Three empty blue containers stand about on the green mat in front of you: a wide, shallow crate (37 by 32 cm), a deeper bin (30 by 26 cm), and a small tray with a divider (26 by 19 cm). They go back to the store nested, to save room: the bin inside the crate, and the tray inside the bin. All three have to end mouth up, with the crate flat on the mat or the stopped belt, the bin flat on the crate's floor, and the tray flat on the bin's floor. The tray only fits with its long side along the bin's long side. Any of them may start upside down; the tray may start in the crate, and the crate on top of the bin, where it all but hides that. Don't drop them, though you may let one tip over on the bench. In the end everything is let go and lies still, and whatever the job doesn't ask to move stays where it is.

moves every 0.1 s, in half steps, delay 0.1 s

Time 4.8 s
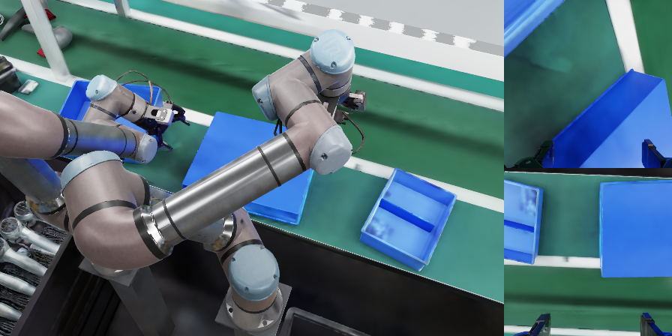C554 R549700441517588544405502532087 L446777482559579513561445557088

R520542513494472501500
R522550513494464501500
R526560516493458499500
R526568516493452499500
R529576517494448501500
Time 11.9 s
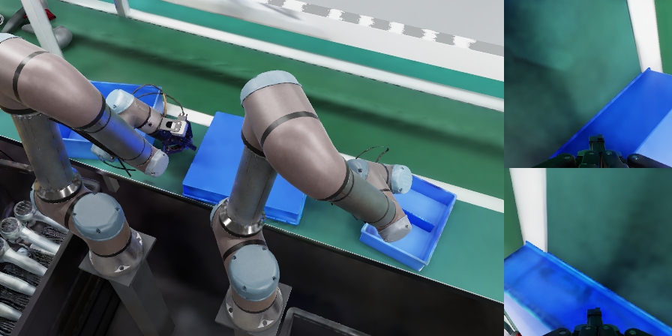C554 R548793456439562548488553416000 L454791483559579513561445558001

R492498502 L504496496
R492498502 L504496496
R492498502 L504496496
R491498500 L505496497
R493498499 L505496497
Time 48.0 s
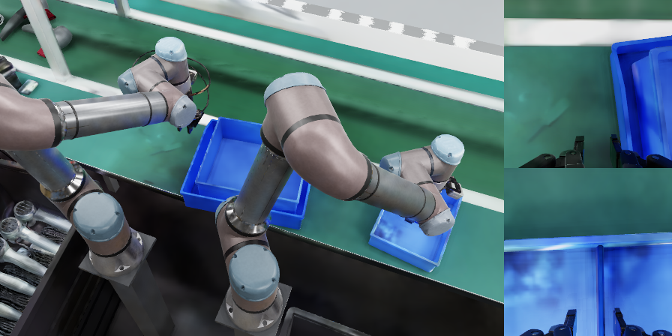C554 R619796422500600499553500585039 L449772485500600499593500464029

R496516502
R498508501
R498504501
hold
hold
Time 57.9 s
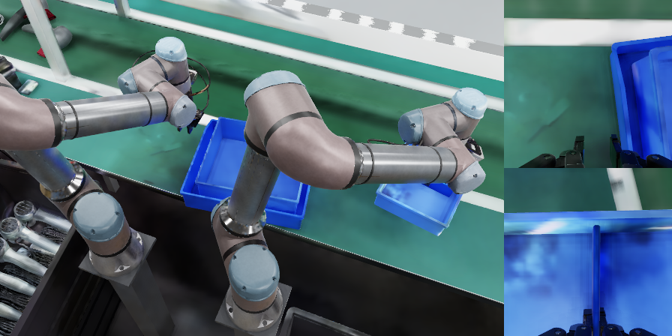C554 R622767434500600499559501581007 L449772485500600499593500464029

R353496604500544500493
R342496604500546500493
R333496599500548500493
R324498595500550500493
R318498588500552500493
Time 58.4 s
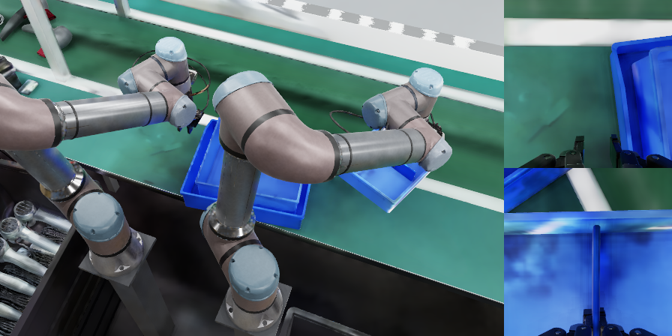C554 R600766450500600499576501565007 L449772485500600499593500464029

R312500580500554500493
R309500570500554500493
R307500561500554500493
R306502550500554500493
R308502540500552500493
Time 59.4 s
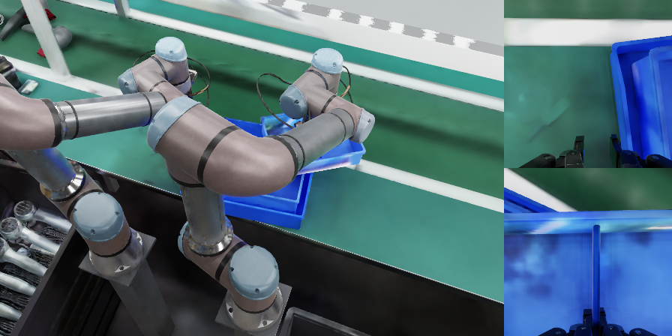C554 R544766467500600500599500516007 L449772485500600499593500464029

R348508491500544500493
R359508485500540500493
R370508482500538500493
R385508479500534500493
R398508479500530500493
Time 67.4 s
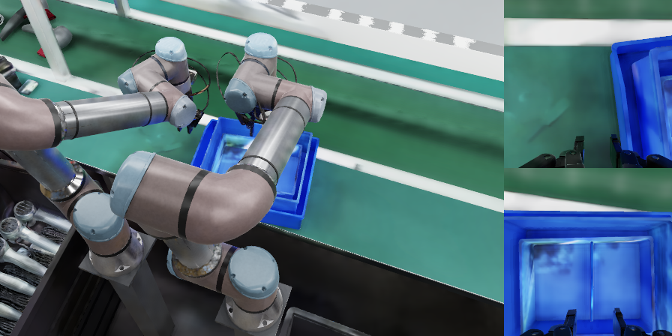C554 R506751463500600500597500477039 L449772485500600499593500464029

done
